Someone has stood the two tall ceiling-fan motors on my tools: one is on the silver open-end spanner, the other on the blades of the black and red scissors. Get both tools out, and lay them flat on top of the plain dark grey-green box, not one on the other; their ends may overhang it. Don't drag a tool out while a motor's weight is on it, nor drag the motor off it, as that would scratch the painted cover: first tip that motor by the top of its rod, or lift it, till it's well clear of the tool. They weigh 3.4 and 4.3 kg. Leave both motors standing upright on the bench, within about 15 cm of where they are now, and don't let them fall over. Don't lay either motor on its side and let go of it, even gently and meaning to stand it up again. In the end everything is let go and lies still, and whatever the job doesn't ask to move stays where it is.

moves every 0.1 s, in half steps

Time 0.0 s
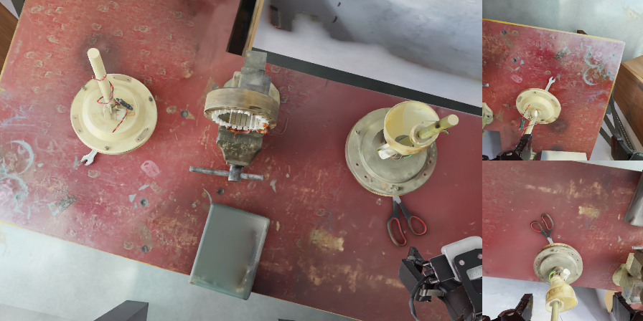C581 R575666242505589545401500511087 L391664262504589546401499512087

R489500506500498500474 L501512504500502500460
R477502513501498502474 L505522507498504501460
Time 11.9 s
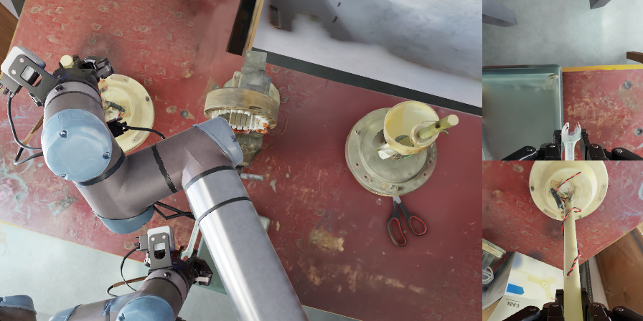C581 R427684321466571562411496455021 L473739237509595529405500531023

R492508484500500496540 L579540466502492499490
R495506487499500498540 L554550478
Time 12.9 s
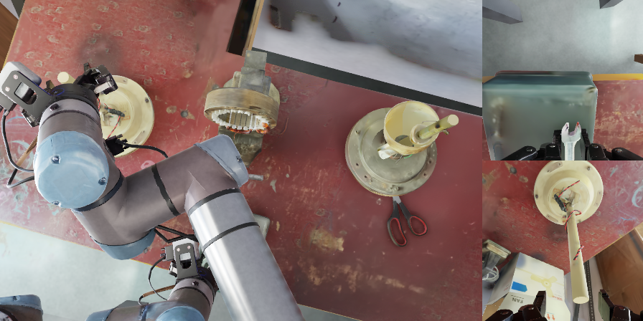C581 R430677312467571562410497456061 L484749233508595530404500527023

R505484483
R500492489
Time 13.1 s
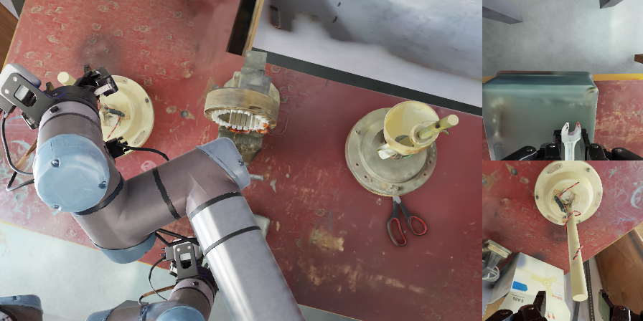C581 R430676312467571562410497456061 L484749233508595530404500527023

R499494492
R498496494
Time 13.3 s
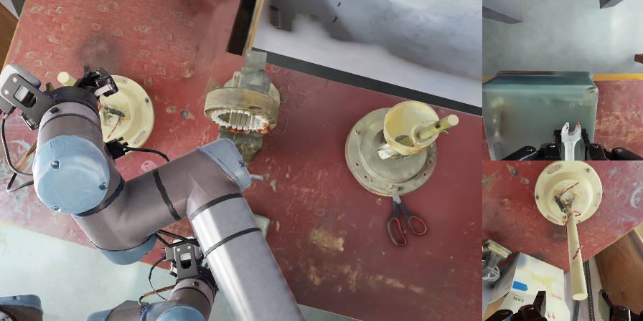C581 R430675311467571562410498456061 L484749233508595530404500527023

R499498496
hold
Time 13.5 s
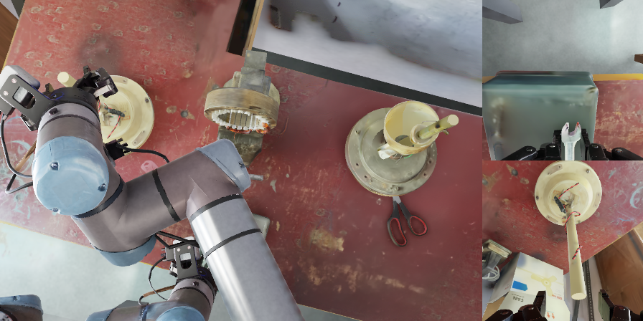C581 R430675311467571562410498456061 L484749233508595530404500527023

hold
hold
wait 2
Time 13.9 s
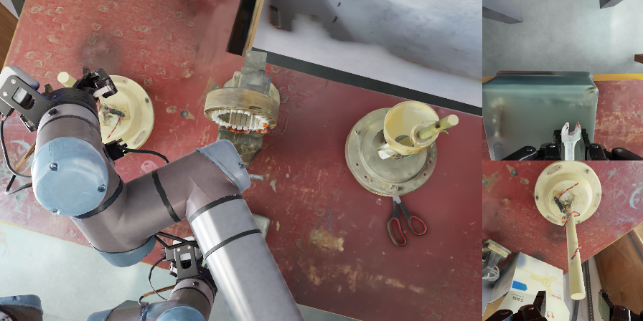C581 R430675311467571562410498456061 L484749233508595530404500527023

R511504496500500500478 L500500500500500500514
R524506489498500501478 L500502500500500500514
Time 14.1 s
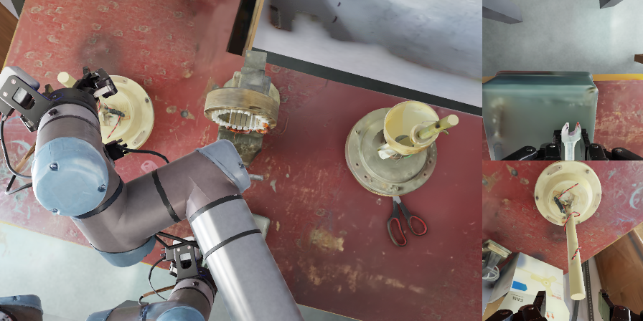C581 R430675310467571562410498455061 L484749233508595530404500527023

R557512468496502500478 L500500500500500500514
R589516452493502498490 L500498500500500500514
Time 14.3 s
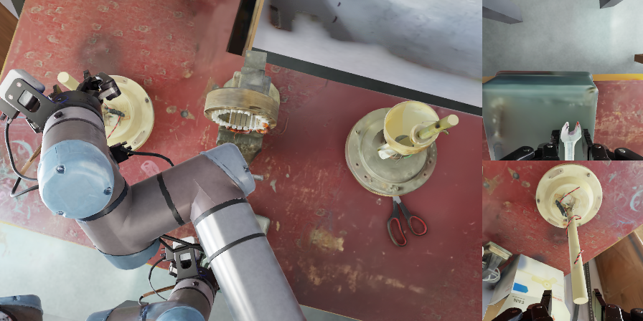C581 R433676309468572561410498456043 L484749233508595530404500527033

R627524429490504497491 L500484500500500500509
R658530414490504495500 L500472500
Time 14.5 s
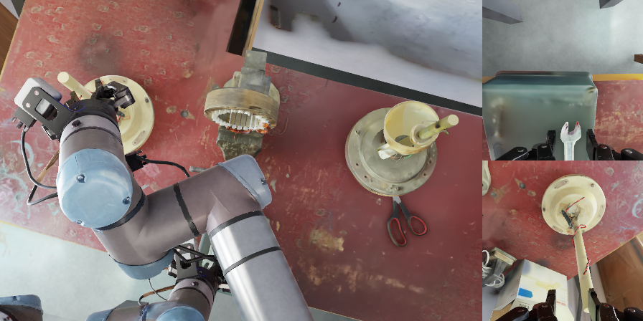C581 R440677305468573560410497456039 L484748233508595530404499527037

R678536400487506494500 L500448500
R691540393487506494500 L500432500
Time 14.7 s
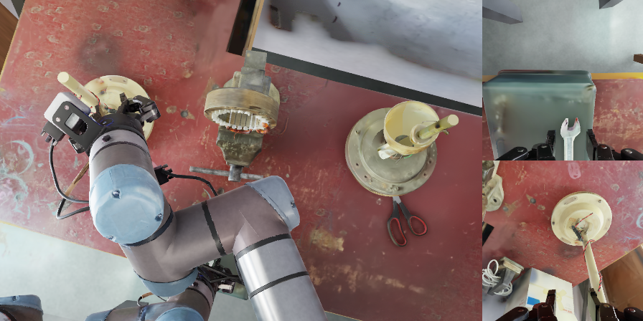C581 R450679300470575559410497457039 L484746233508595530404499527037

R698542391485506495500 L499418503
R700546390485508493500 L495410504
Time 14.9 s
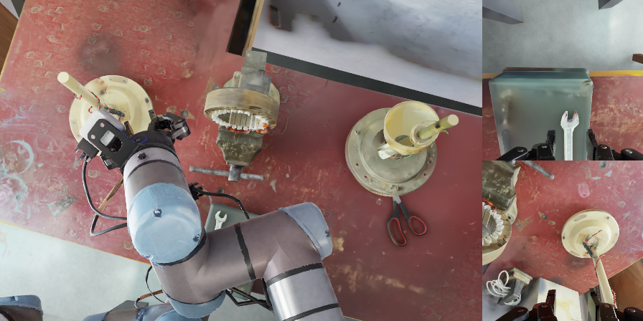C581 R462681293472577557409497458039 L484741233508595530404499527037

R703548393485508493500 L490406508
R705552397485508493500 L485404512
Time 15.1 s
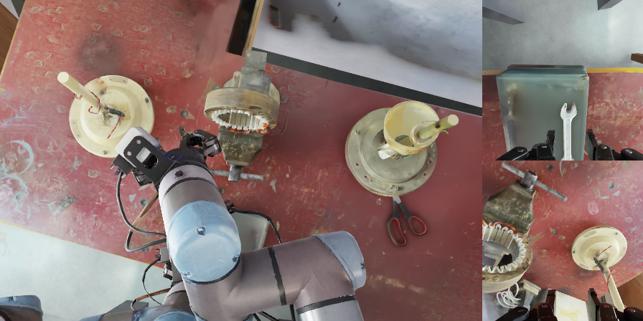C581 R474684287474579555408497460039 L483736233508595530404499527037

R706554400485508493500 L473394520
R706558405485506495500 L464384528
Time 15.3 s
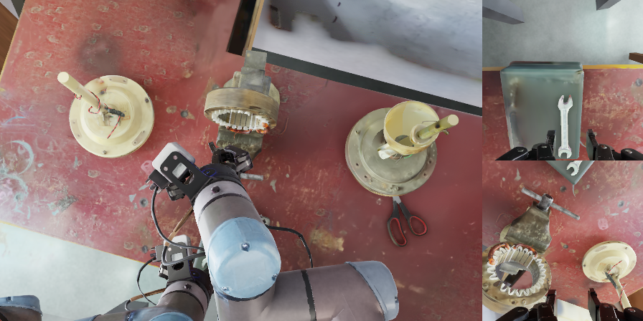C581 R484686282476581553408498461039 L482731234508595530404499527037

R707560409485506495500 L460376541499502498500
R707564413485506495500 L457370552499504498500
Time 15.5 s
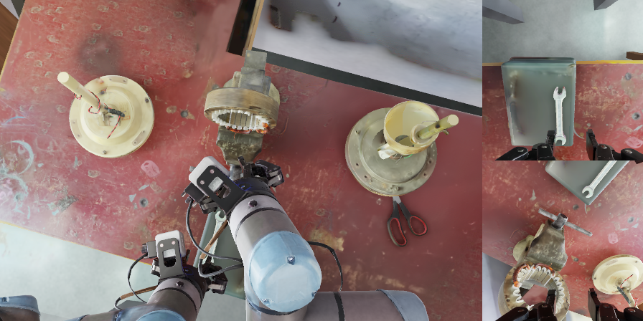C581 R500691275478583551407498463039 L480722236508595530404500527037

R709566419485506495500 L498372565503512497524
R708570423485508495500 L537378578507520495524
